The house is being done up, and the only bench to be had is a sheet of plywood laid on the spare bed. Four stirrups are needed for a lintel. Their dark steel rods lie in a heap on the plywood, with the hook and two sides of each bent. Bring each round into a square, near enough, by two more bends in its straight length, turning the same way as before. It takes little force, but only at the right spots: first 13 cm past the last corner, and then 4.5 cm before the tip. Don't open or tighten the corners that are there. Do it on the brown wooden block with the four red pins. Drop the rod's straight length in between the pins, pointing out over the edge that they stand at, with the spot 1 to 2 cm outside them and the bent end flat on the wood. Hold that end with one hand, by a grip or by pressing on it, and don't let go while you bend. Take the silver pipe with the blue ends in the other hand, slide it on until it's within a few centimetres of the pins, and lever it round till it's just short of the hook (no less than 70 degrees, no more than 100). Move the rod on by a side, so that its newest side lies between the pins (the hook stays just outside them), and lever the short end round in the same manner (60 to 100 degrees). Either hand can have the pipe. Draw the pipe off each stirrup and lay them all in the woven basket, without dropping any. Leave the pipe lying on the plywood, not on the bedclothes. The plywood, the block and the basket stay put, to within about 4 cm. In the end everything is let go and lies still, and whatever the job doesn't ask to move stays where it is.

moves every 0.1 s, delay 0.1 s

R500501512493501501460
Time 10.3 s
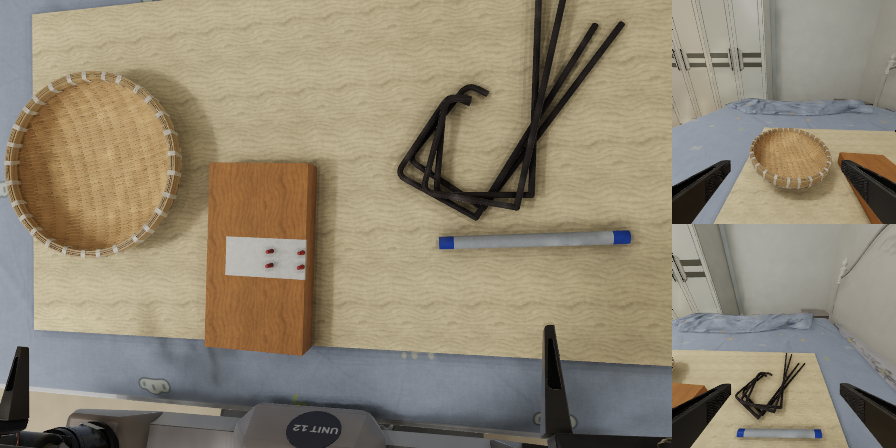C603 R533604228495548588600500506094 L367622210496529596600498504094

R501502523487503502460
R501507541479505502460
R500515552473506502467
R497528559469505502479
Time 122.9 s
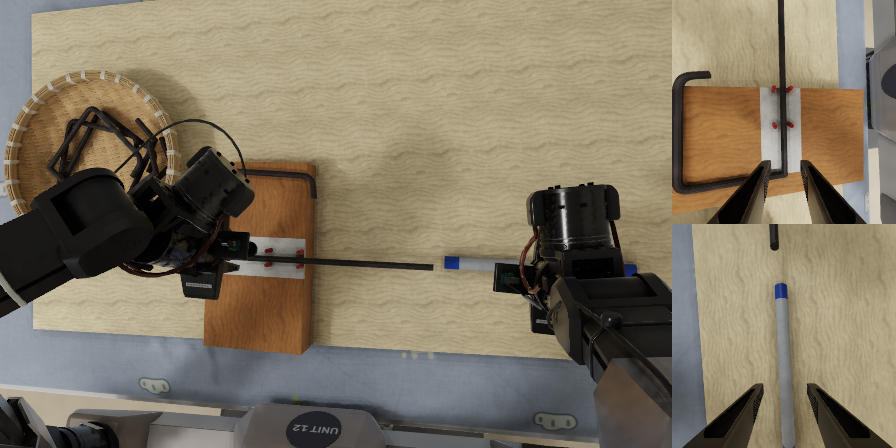C603 R530665232500600501503499600038 L435656236500598481497481402025

R505503497 L504501498
R502502498
R501502497
R501502497
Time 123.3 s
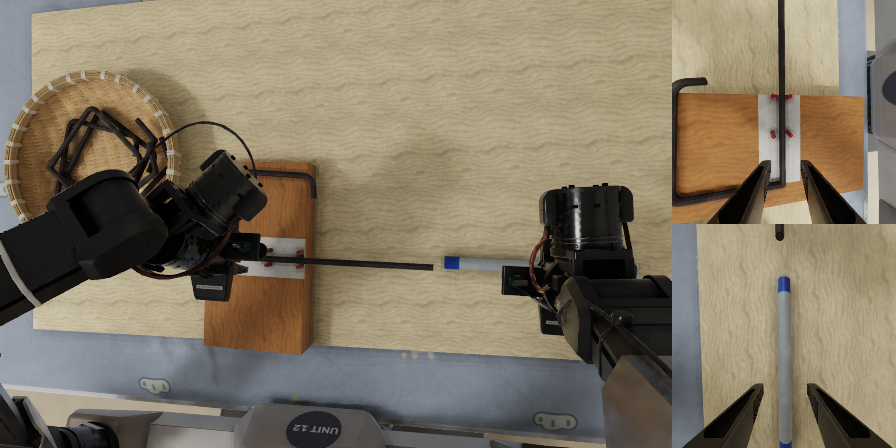C603 R531666232500600500503500600038 L435656236500598481497481402025

R501502497
R501502499
hold
hold
hold
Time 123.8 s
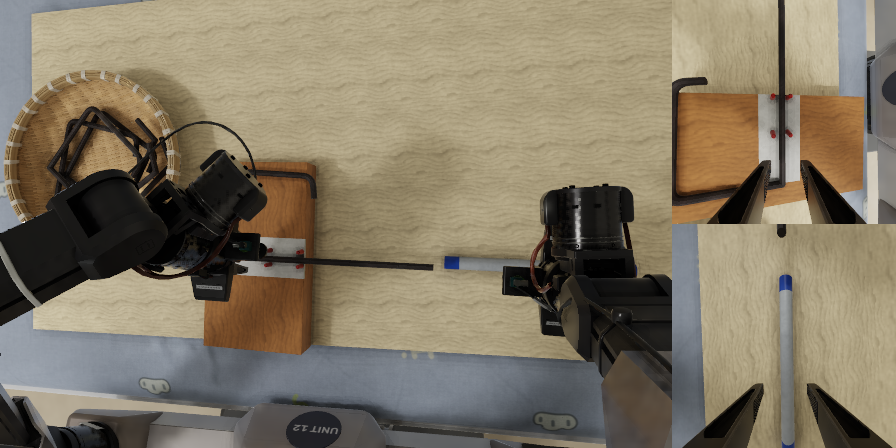C603 R531666232500600499503501600038 L435656236500598481497481402025

hold
R500509501 L500508498
R499517501500499500500 L499517497
R498524499 L498523496
R497526498 L498524496
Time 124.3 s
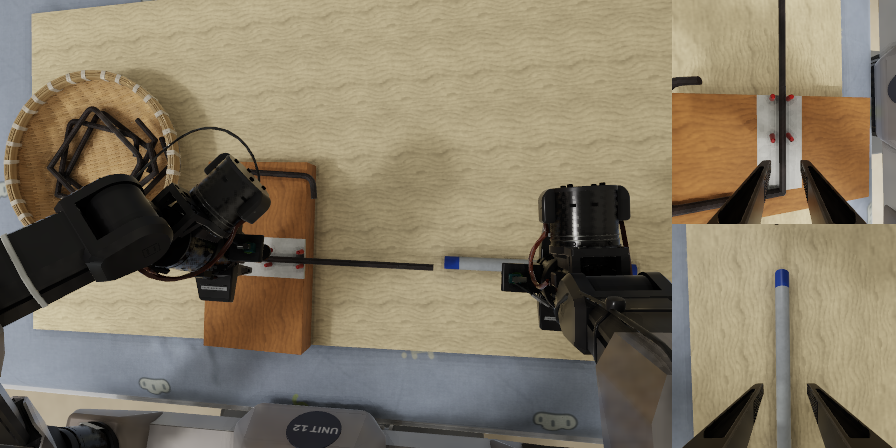C603 R531670233499600501503499600038 L436659235500598482497482402025

R498523497 L498521497
R499520496 L497519499
R499514497 L498514500
R499510498 L498510500
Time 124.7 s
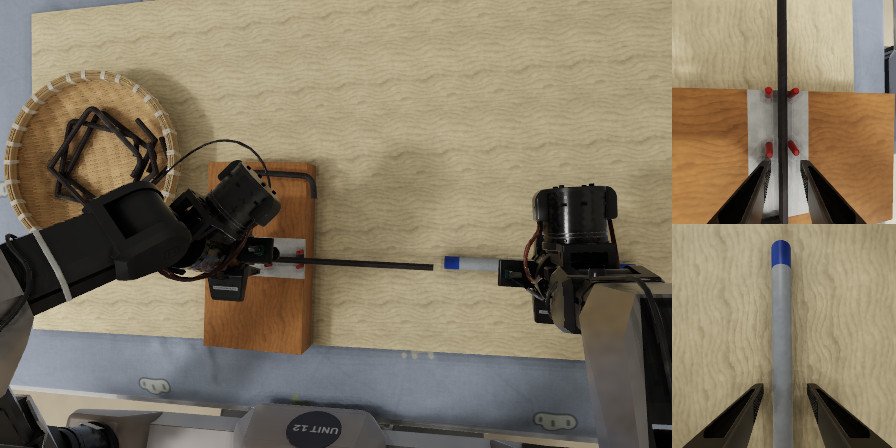C603 R531678233499600500503500600038 L436667234500598481497481402025

R499505498499499499462 L499506499500501500475
R499502499500499499462 L499505500499501500475
R499500499500499500477 L498504498499500501489
R498500500500500500483 L498504499499500501493
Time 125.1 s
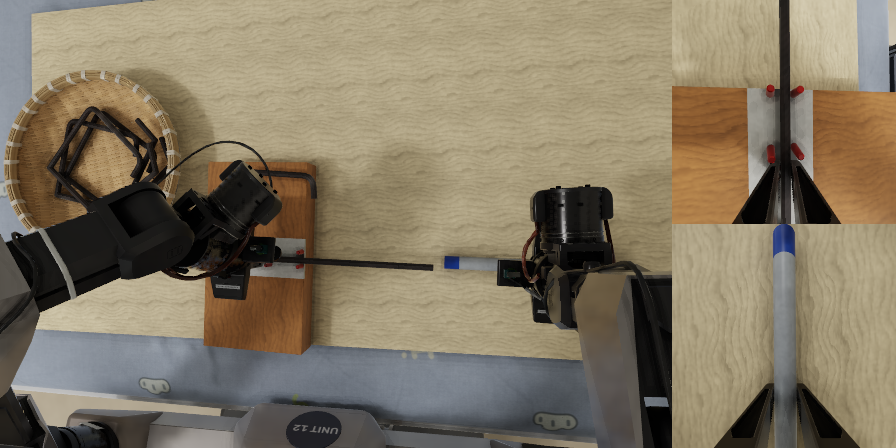C603 R531680233500600500503500600018 L436668235500598482496482402008

R499500500500500500483 L498503499499500501493
R499500500500499500483 L499503499499500501493
R500486499 L499503499
R501473497500501500490 L499502499
R501467502 L498502499
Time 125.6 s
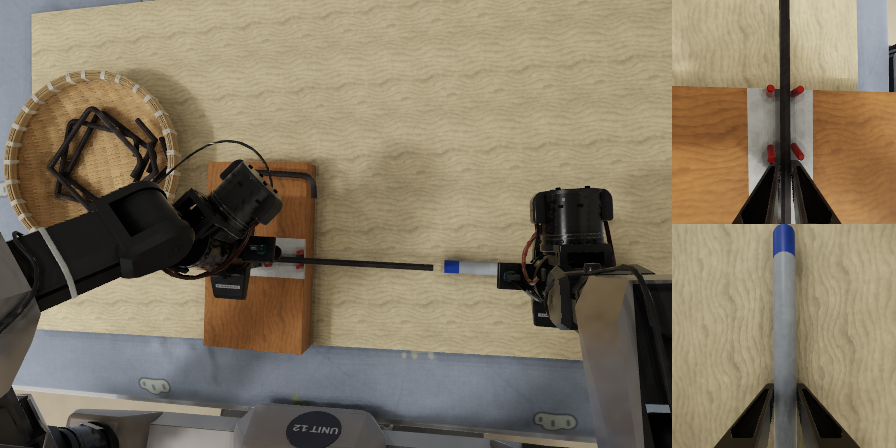C603 R531676230500600496503504600018 L436668235500598482496482402008

R501468507504501500490 L499502499
R501480506503501500490
R501491505
R501497503
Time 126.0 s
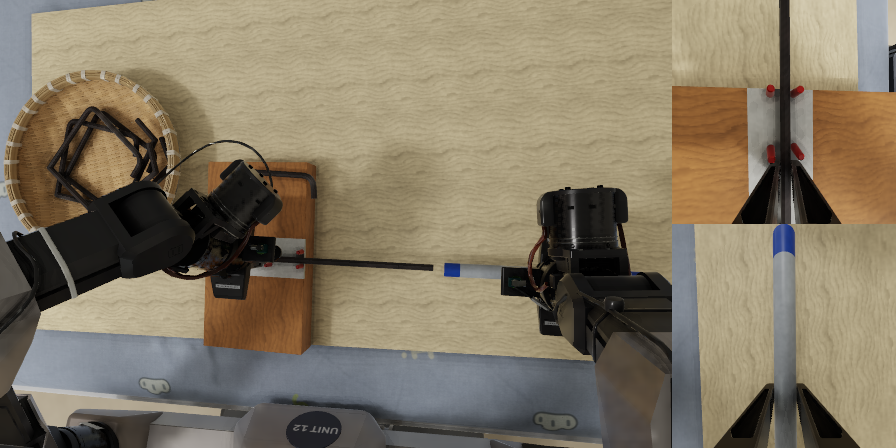C603 R531669231500600498503502600018 L436668235500598482496482402008

R501498502
R501498502
R500498502
R500498502 L499501499
hold
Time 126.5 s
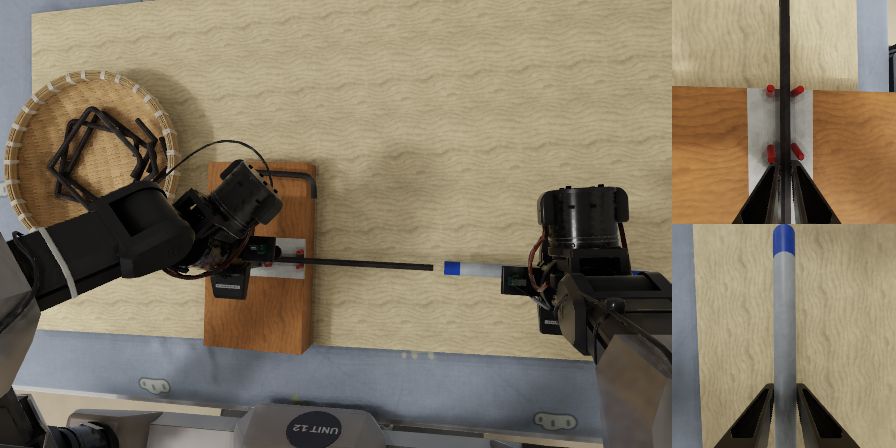C603 R531668232500600499503501600018 L436668235500598482496482402008

hold
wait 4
R497501499
R494501498500500501490
R487501498
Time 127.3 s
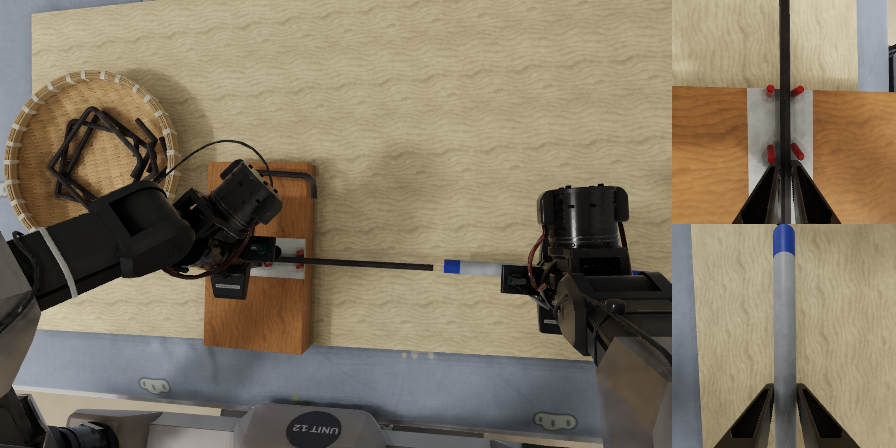C603 R531668232500600499504501600018 L436668235500598482496482402008

R482501499
R471501500
R464501502
R454501502
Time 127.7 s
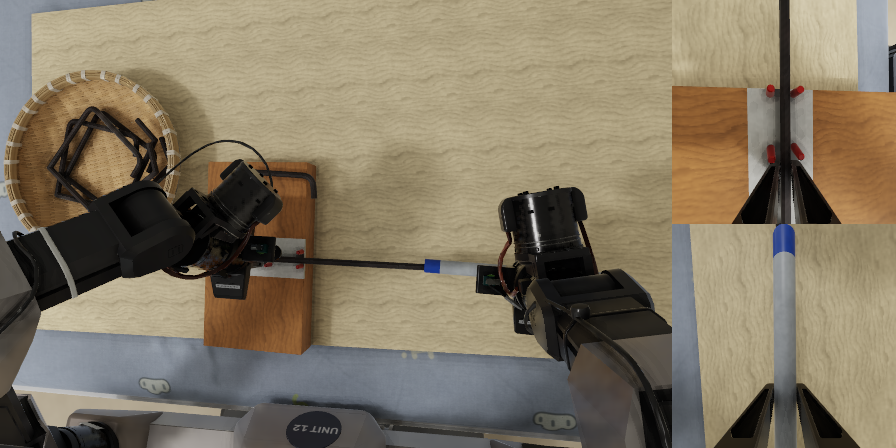C603 R521668231500600499506501600018 L436668235500598482497482402008

R448501502
R445501502500497501490
R445502502500497501490
R453502502500497501490
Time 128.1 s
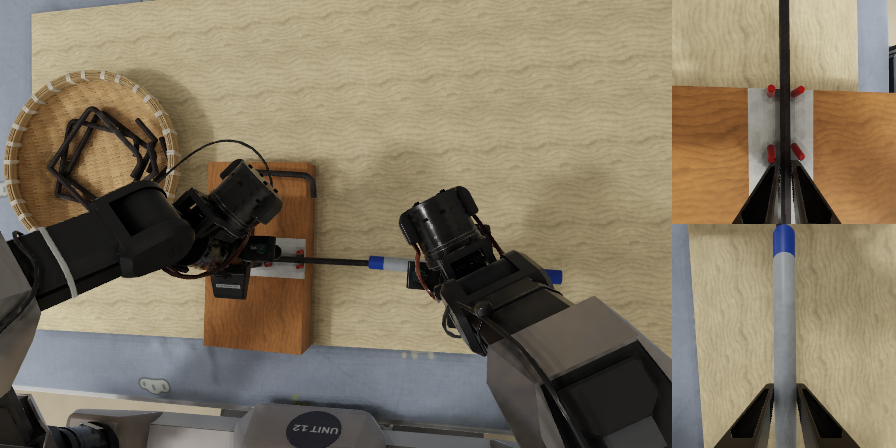C603 R501668232500600500506500600018 L436668235500598482497482402008

R461502501 L499501499
R473502501
R480502500
R490502506500493499490 L499501499
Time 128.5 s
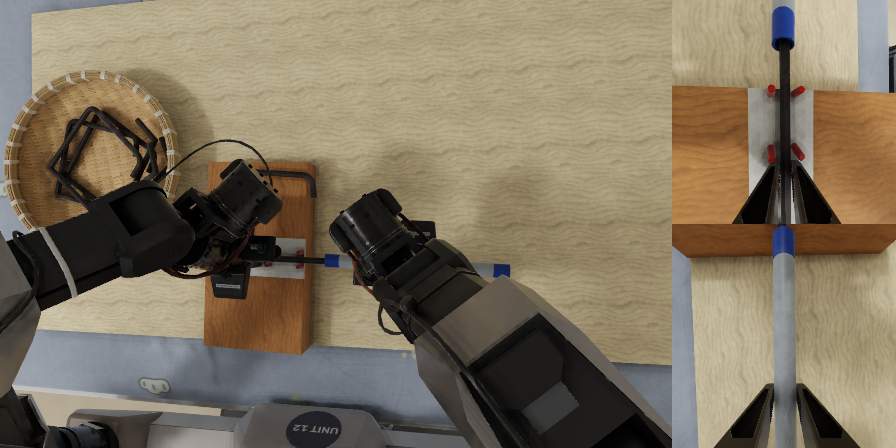C603 R490668233499600500504500600018 L436668235500598482497482402008

R496501512501487499490
R498501521502483500490
R496501527503478501490
R494501528502477501490 L499501499
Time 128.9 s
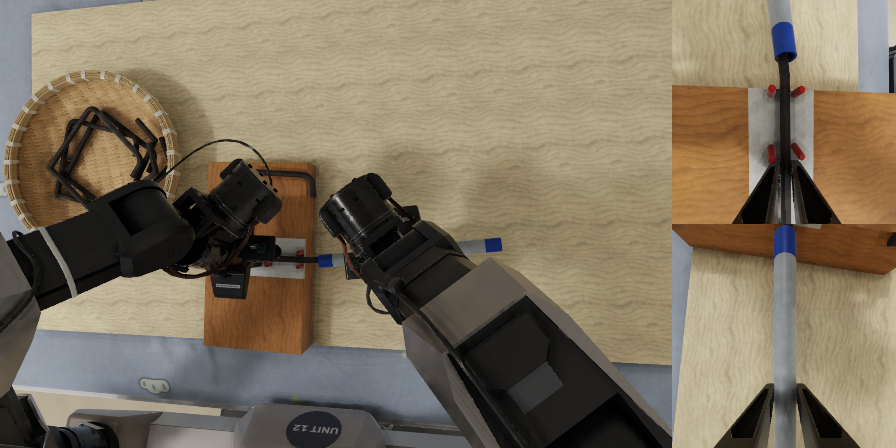C603 R488668240499600502480498598018 L436668235500598481497481402008

R492501528502478501490 L499501499
R489501527502477501490 L499501499
R487502527502477501490 L499501498
R485502525502477502490 L500501498
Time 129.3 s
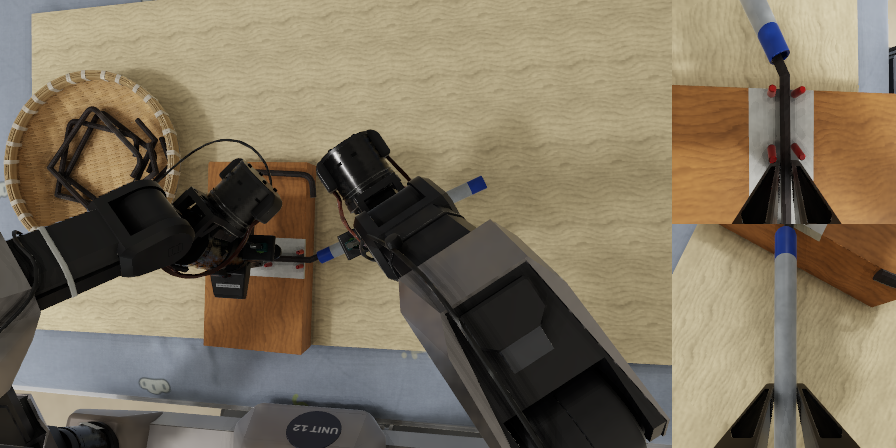C603 R485668251497600505449495586018 L436668235501598481497481402008

R483502524502477502490 L499501498
R481502522502477502490 L499501498
R479502521502476502490 L499501499
R477502518502476502490 L499501498
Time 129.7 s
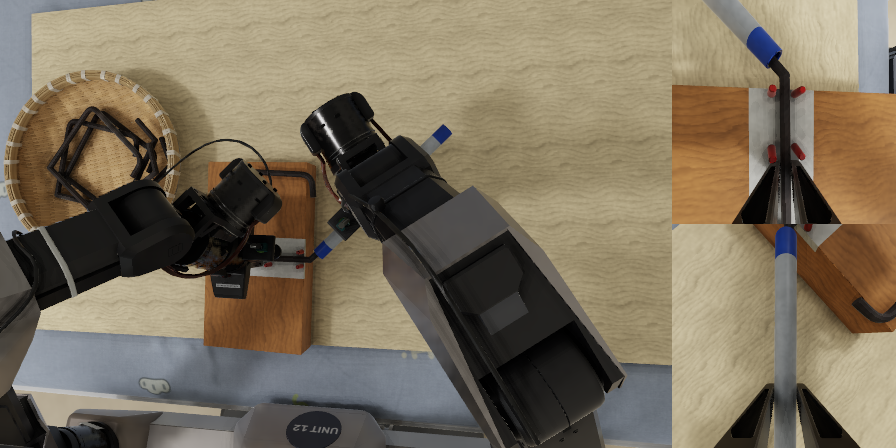C603 R478668260492600506425490565018 L436668235501598481498481402008

R476502517501476502490 L499501499
R474502514501477502490 L499501499
R474502512501478502490 L499501498
R476502508501481502490 L499501498
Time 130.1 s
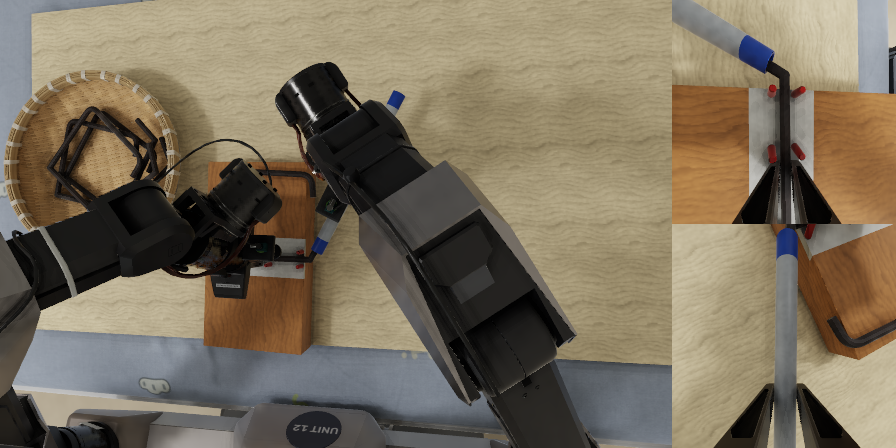C603 R469668266488599504409487539018 L436668235501598481498481402008

R479502506501483502490 L499501498
R484502503501487502490 L499501498
R488502501500491501490 L499501498
R493501500500495501490 L499501498
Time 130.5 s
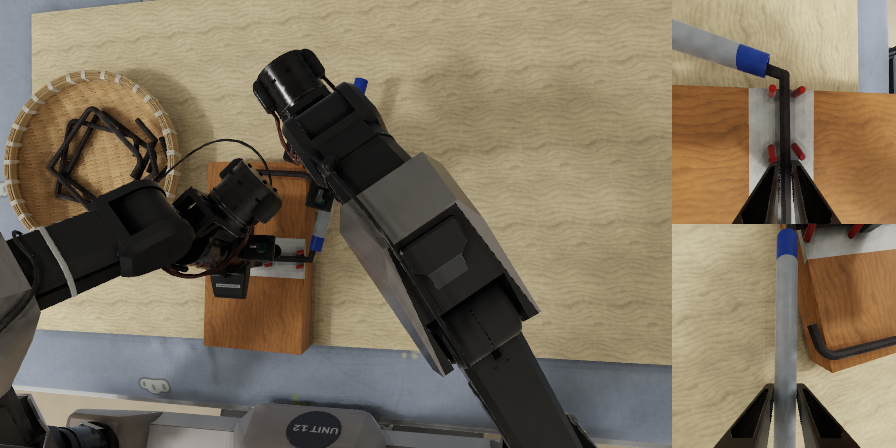C603 R464668268485599502404485523018 L436668235501598481498481402008

R495501499500497501490 L499501498
R496501498 L499501499
R496501498 L499501498
R496501498
R496501498
R497501498 L499501498
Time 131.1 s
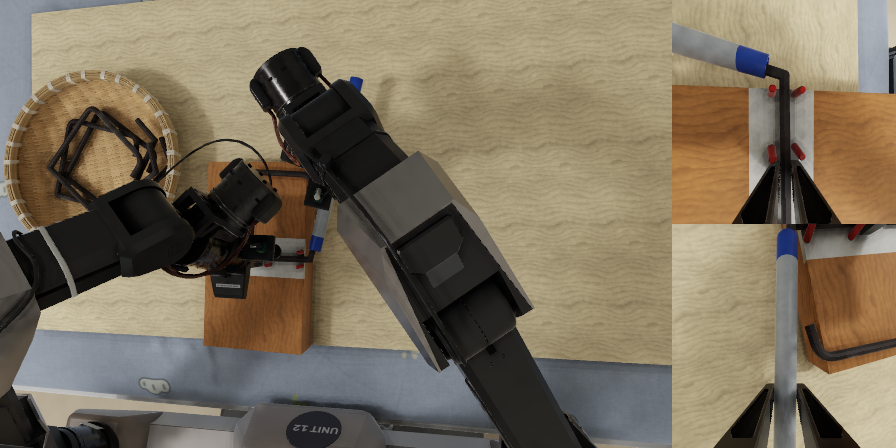C603 R463668268485599502404485522018 L436668235501598481498481402008

R497501498 L499501498
R498501498 L499501498
R498500498 L499501499
L499501498
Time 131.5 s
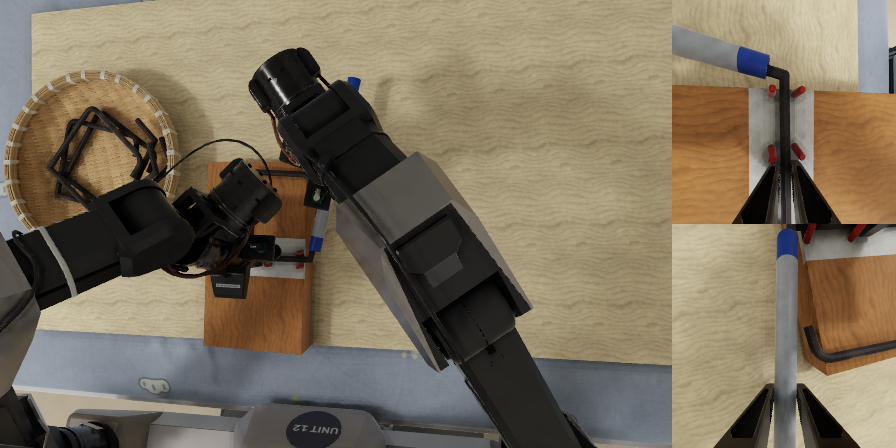C603 R463668268485599502403485521018 L436668235501598481498481402008

hold
L499501498
L499501498
R501495500500502500490 L499493498
R502488499499504500490 L499485498
R502482500500503500490 L500479499
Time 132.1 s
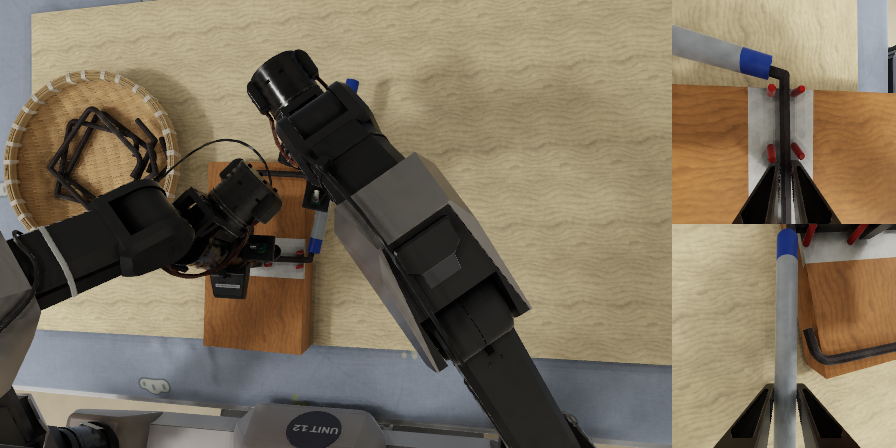C603 R462668266485599501404485522018 L435667234499598480497480402008

R504477503 L501475501
R510480503502507500490 L500479501502506498493
R517485502502513500490 L498485500502512498493
R525490498502519500490 L496490500501518498493
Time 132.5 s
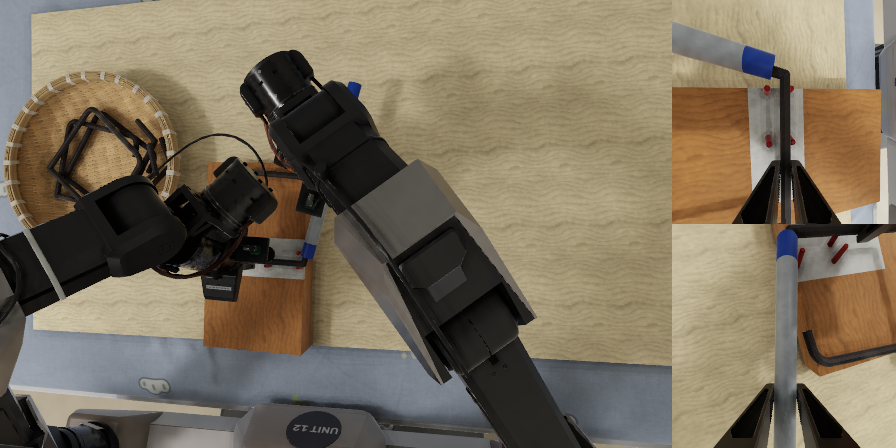C603 R463664264485599501406486529018 L434663234497598480490480403008

R530491495502523500490 L495491500501522499493
R533491492503526500490 L493491502501524499493
R533491490503527500490 L492492504501524498493
R531491487503527500490 L490492506501524498493
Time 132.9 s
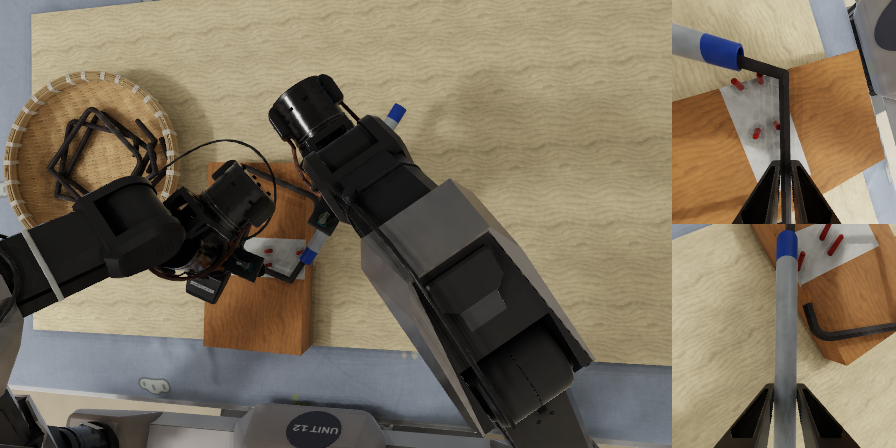C603 R471664259486599504418486555018 L431663234491598481461479410008

R529491485503527500490 L489491510502524498493
R526492482503527500490 L488491513502524498493
R524492480503527500490 L488491516502524498493
R521493478502526500490 L489491519502523498493
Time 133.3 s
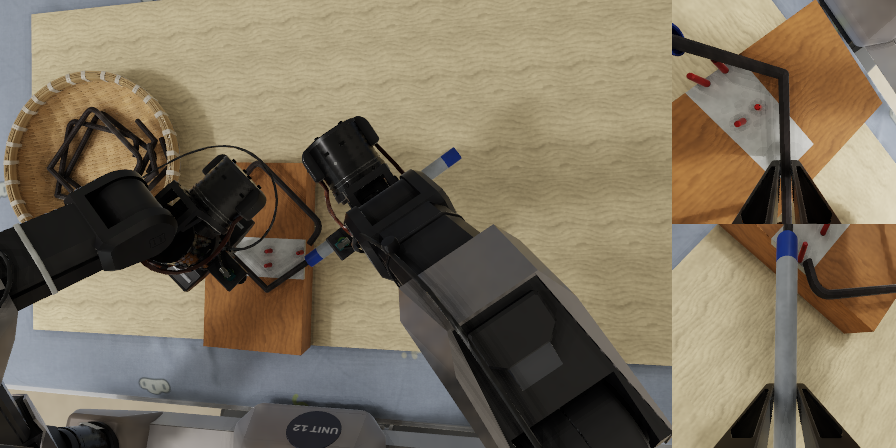C603 R483663250491599510448486585018 L425663238485598485427479435008

R516493476502526500490 L490490522502523498493
R512494477503525500490 L492490525502522498493
R510495477503523500490 L493491527502521498493
R507496480502520500490 L496492525502518498493
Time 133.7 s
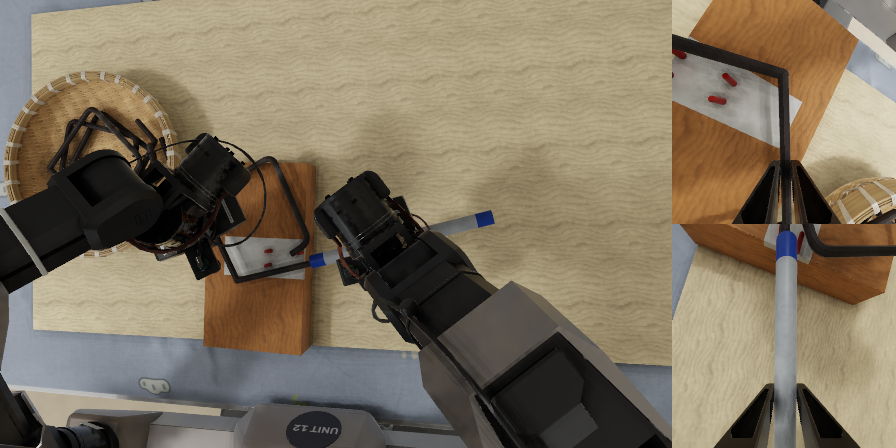C603 R487662239496599514481486597018 L420663246481598490409479464008

R505496484502517500490 L499492522502515498493
R503497490502512500490 L501492518503510497493
R503497494502508499490 L501492514503506498493
R503497499501505499490 L502491509503503498493
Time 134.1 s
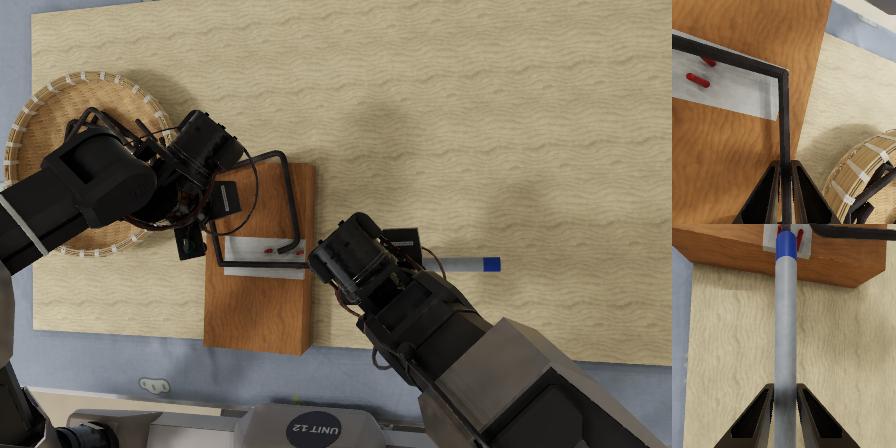C603 R488662233498599515496485599018 L419663251480598493404479480008

R503498502 L503490506502500498493
R503498504 L503490504502499498493
R503498504502502500490 L504490505503500498493
R503498504502502500490 L503490504503500498493
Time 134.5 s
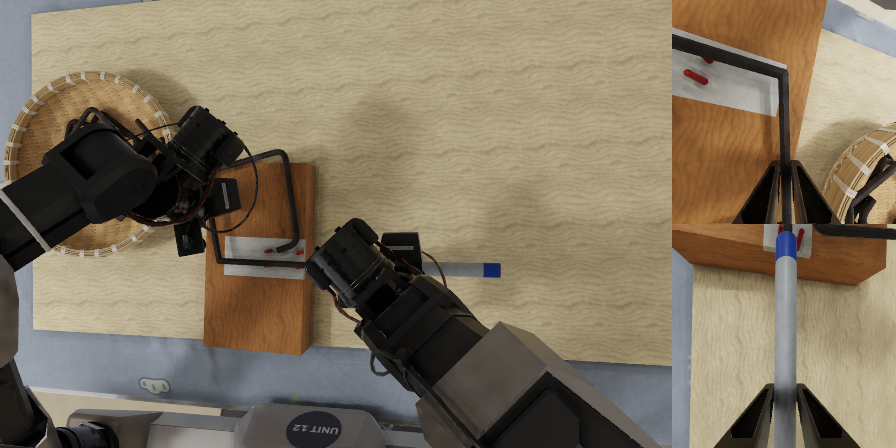C603 R488662233499599515498485599018 L419663252480598493404479481008

R503498504 L503490504503499497493
R502499504 L502492504502499498493
R502499503 L501495502
L501497501
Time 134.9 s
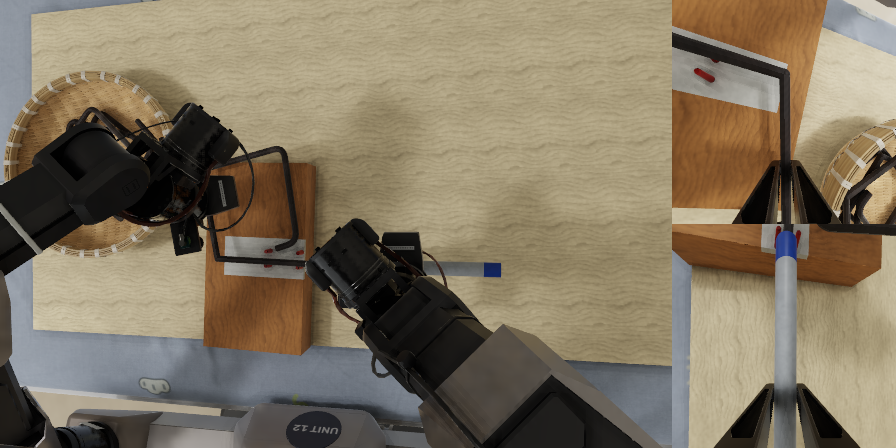C603 R488661233499599516499484599018 L419661253481598495404480480008

L501499500
L501499500
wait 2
R500503500500502501490 L501502501502500499493
R500506500500503503490 L500503501504500499493
R500509499 L499506500
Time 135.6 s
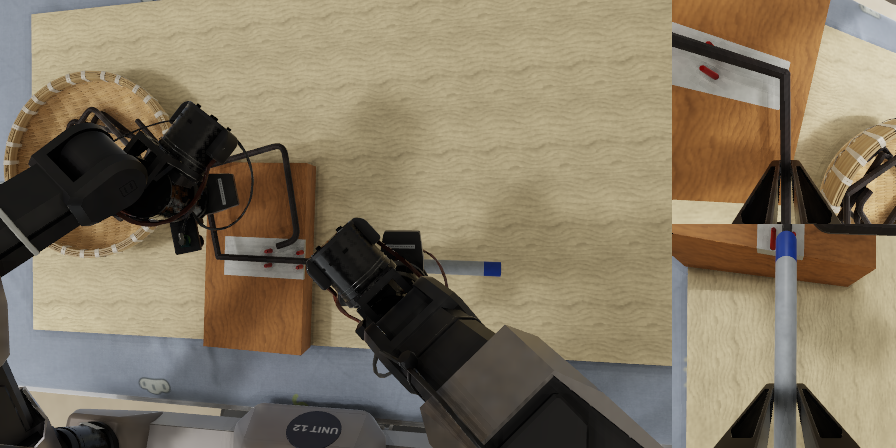C603 R488662234497599517501483599018 L420661254482598497404482479008

R501511498 L499509498
R501513498 L499513499
R501515498 L499515499
R501513498 L498513498
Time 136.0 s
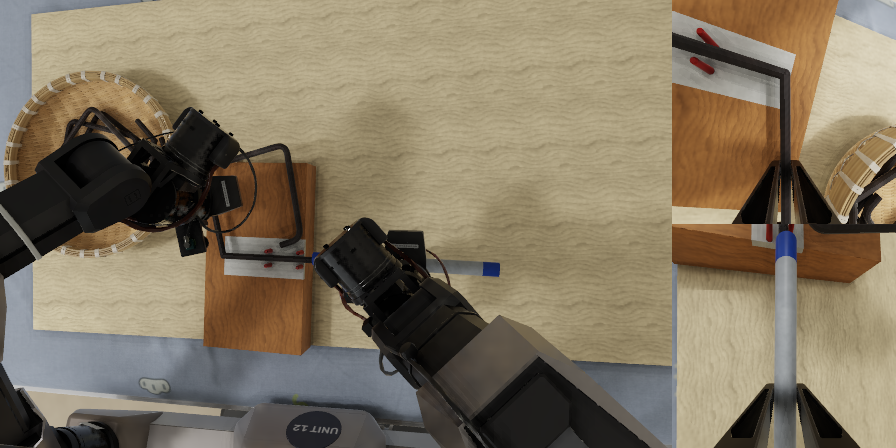C603 R488666234496598517503483599018 L420665254483598499404483479008

R500510498 L498511498
R500506505499494499490 L498506499
R501503512499488499490 L499504499
R499501522500483500490 L499503499
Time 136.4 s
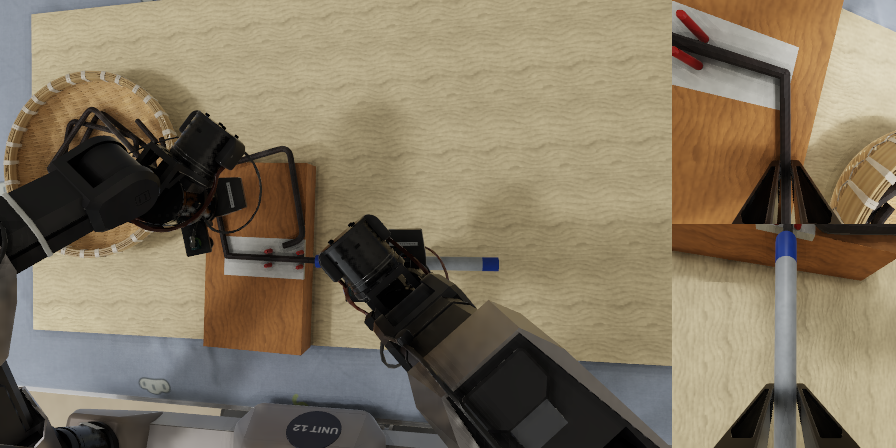C603 R488668235495599516493484598018 L420667254482598499404482479008

R498501527500479500490 L499502499
R494501529500477500490 L499502499
R491501528499476500490 L499502499
R489502527499476500490
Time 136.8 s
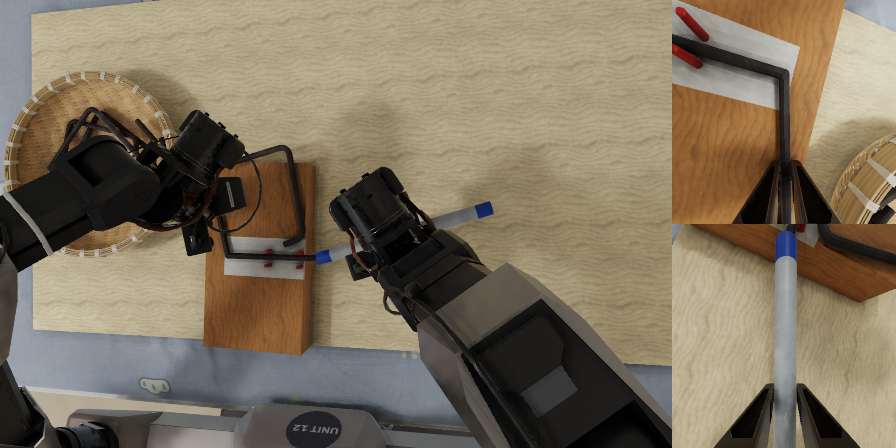C603 R486668245491599514466484593018 L420667254482598499404483478008

R486502526499476500490
R484502524499476500490
R482502523500476500490
R479502521500476501490
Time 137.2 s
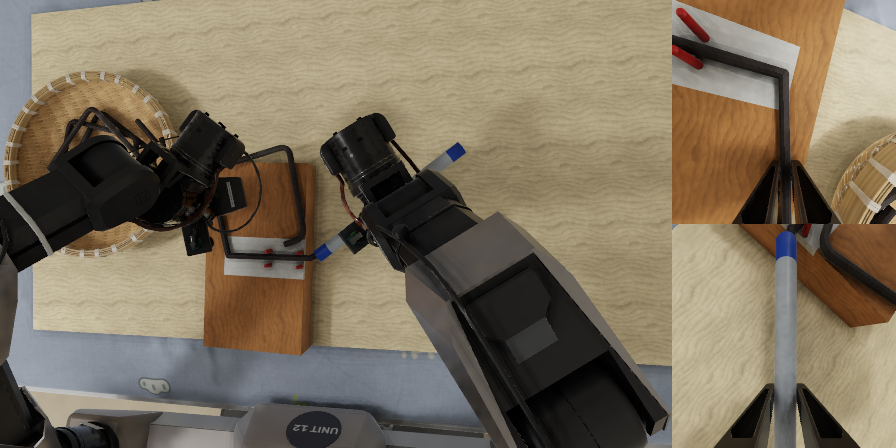C603 R481668255487599510436484575018 L420667254483598499404483479008

R477502519499476500490
R475503517499475500490
R474503516499475500490
R473503513499476500490
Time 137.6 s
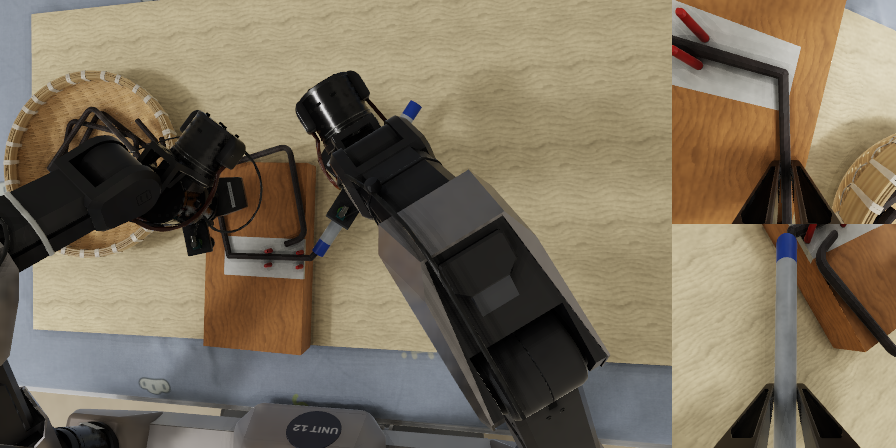C603 R472668264484599504413484546018 L420668254483599499404483479008

R473503511500477500490
R475503507500480500490
R478502504500483500490
R483503502500487500490
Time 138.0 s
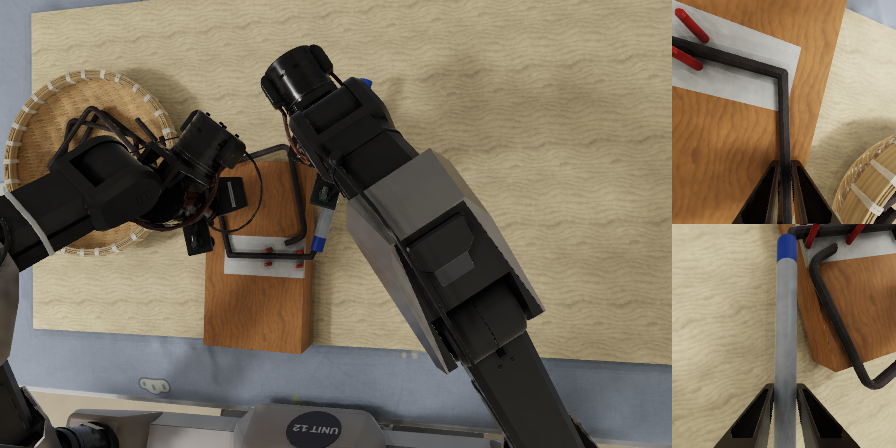C603 R464668268484599499404484522018 L420667254483599499404483479008

R487503500500491501490
R501502501500503501490
R513501502499513500490
R523500508500518500490
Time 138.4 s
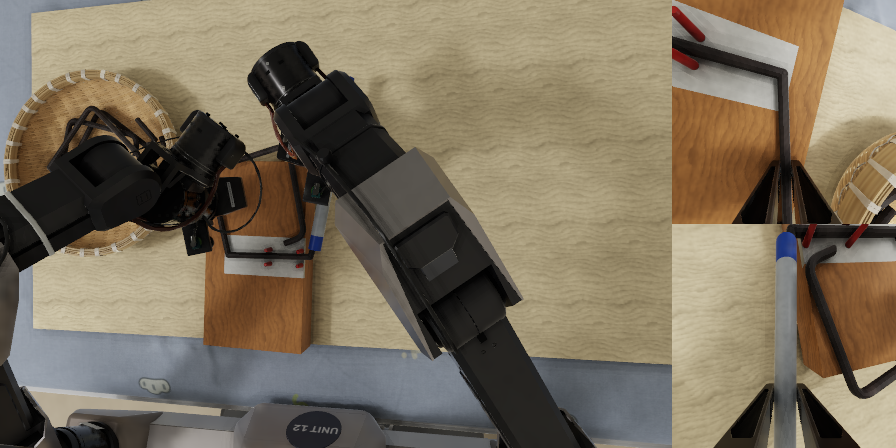C603 R463669268484599499404484523018 L420667254482598499404482480008

R529498515500520500490
R531496516501520500490
R529497514501520500490
R516497507500511501490
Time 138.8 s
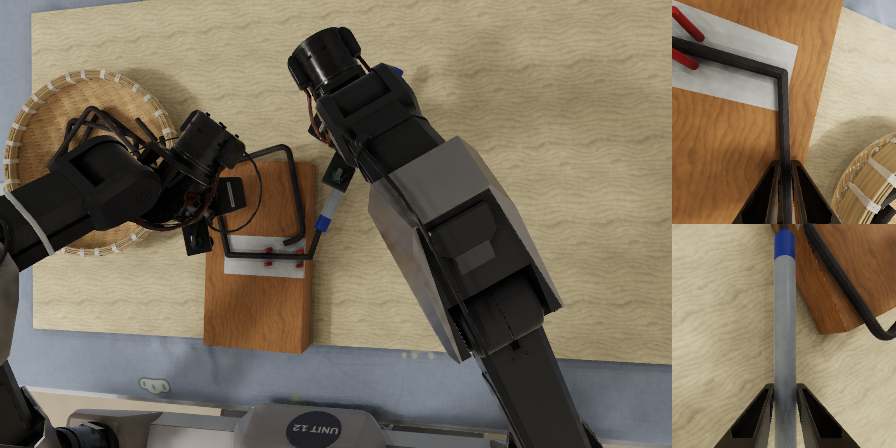C603 R474669274485599504415485550018 L420667254482598499404482480008

R505497502
R499497500
R498498499
R498498499
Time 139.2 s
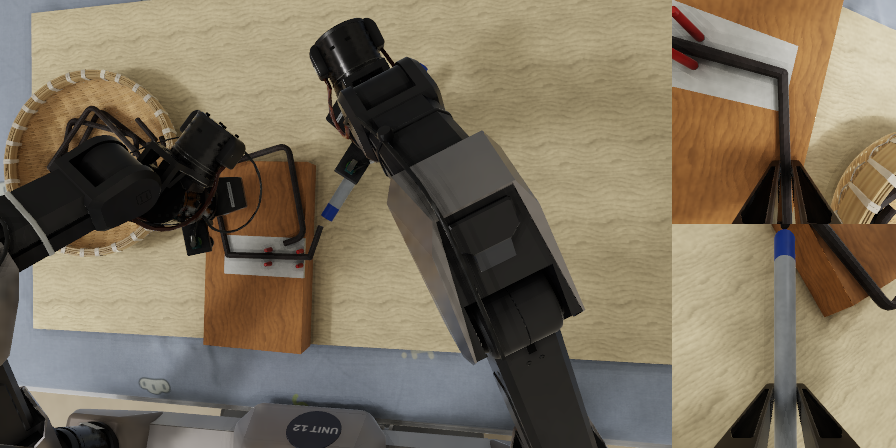C603 R476669275485599505417485553018 L420667254482598499404482479008

R498498499
R498498499
R499499499
hold
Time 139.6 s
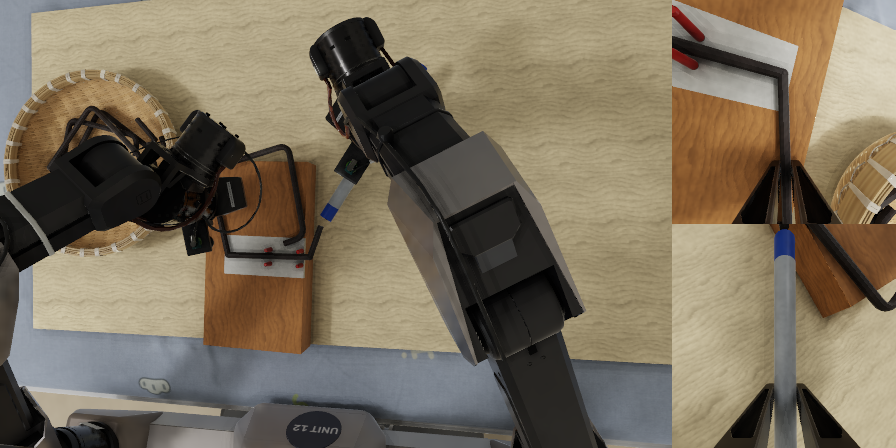C603 R476669275484599504417484553018 L420667254482598499404482479008

hold
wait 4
R512500497500504500490
R525500494500508500490
R538503490498511495490 L500494500
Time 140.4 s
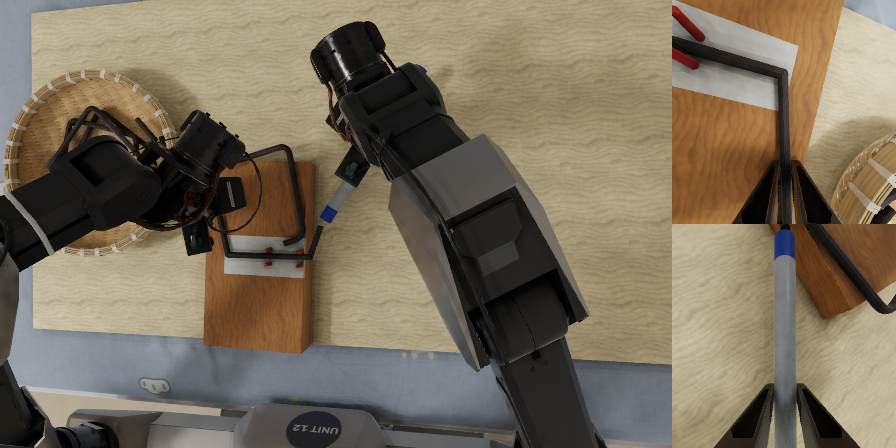C603 R477669273483599505418483554018 L420667254482598499404482479008

R547506491496514491490 L500488500
R533516492495509489490 L500476500
R519525494494505488490 L501467503
R508526496495502493490 L492466504501496498492
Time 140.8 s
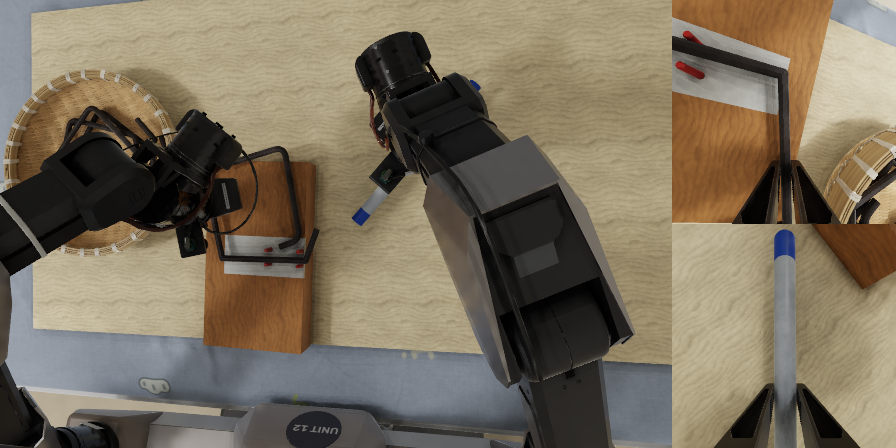C603 R491672271496600503425495566018 L419663253481598497404480480008

R502524497497500497490 L483471505502491498492
R502514498499500498522 L466482505502484499493
R502505499499501499522 L454491505501479500492
R502500499499501499517 L445495504500476500492
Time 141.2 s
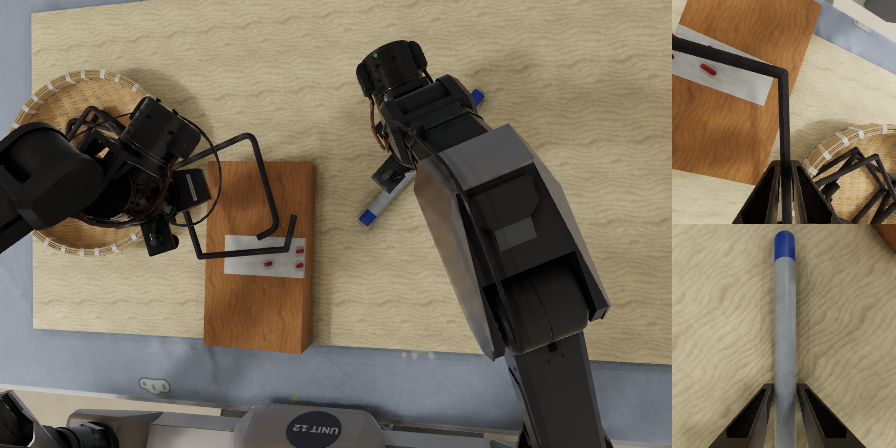C603 R492679270500600500426500567036 L408655253482598494409481462008

R502498499 L443496504501475500492
R502489498 L442495505502475500492
R502479498 L443495504502475500492
R502466497500500500505 L443495505502474500493
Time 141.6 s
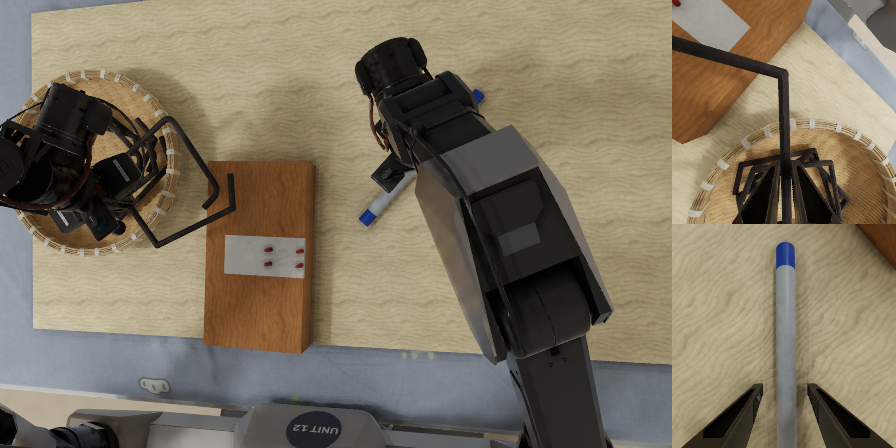C603 R492675270500600499426501567039 L389655254485598488425481437008

R504458495500500500505 L442496504501474500493
R510461480501500500524 L444497504501475500492
R516468467501500500522 L446499504501476501493
R520475457499500499532 L459507504501482501492
